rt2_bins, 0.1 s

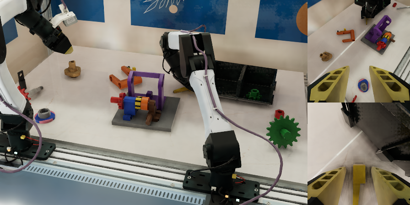R 514 -122 13, 38 -38 -85, -71 -71 0, 55. L 270 252 231, 45 -49 -74, -74 -67 0, 40. Camera -816 -344 756, 82 23 -52, 27 -96 0

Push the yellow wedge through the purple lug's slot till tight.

0 128 128 128 127 128 128 115 128 128 128 128 128 128 145
